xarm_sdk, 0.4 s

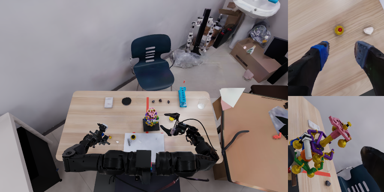R 307 -91 231, 40 92 2, 58 -27 76, 79. L 241 303 104, 43 -24 -87, -50 -87 -1, 33. Camera -139 9 1249, 53 2 -85, 1 -100 -2
right.set_servo_cartesian([307.5, -90.9, 231.0, 88.5, -40.2, 157.2])
right.set_gripper_position(742)
left.set_servo_cartesian([241.0, 303.1, 104.0, -179.6, -29.9, -29.9])
left.set_gripper_position(306)

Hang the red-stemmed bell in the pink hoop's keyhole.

right.set_servo_cartesian([307.3, -91.1, 231.2, 88.6, -40.2, 157.1])
right.set_gripper_position(747)
left.set_servo_cartesian([242.6, 301.7, 93.9, -179.9, -29.9, -29.9])
left.set_gripper_position(297)
